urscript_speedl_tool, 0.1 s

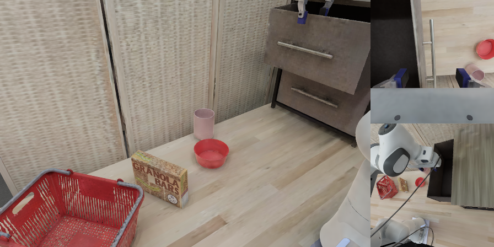R 371 133 786, 0 100 0, -87 -1 -50, 79. Camera 566, -1 53 85, 100 2 0

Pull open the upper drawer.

speedl(in_tool([0.008, 0.114, 0.006, 0.00, 0.00, 0.00]), a=5)
rq_move(0)
